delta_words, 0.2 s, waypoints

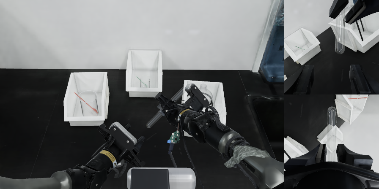R 70 632 641, -37 52 77, -66 -73 18, 17. L -27 658 570, 51 21 84, 73 41 -55, 39. Camera 843, 0 66 75, 100 0 0

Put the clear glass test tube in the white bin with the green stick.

R left 4 down 1 away 2 tipaway 0 close 15 L right 1 tipaway 0 open 1
